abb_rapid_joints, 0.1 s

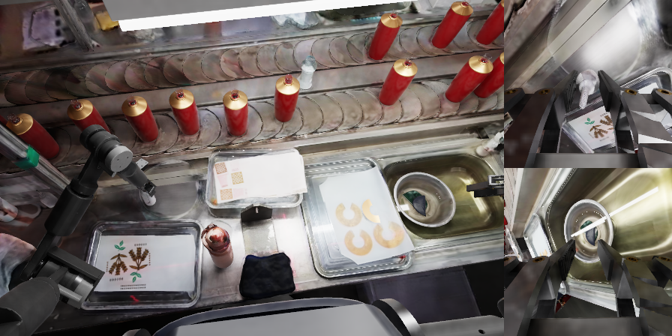R joints -105 21 118 -57 100 98 -16, 375 -718 231, 22 53 -82, -32 -75 -58, 35. L joints -118 -82 128 -104 -26 116 -10, 491 294 240, 5 -5 -100, -59 -80 1, 31. Camera 70 15 1171, 44 -5 -90, -11 -99 0
T_ROB_R: MoveAbsJ [-105.2,21.5,117.6,-57.0,100.3,98.3,-16.1], vmax, fine, tool0;
T_ROB_R: g_MoveTo 34.6;
T_ROB_L: MoveAbsJ [-117.6,-82.0,128.3,-103.9,-25.9,115.6,-9.9], vmax, fine, tool0;
T_ROB_L: g_MoveTo 30.8;

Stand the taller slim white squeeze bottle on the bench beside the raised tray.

T_ROB_R: g_MoveTo 36.1;
T_ROB_L: MoveAbsJ [-118.2,-86.0,131.3,-101.1,-24.6,112.6,-10.0], vmax, fine, tool0;
T_ROB_L: g_MoveTo 0.0;
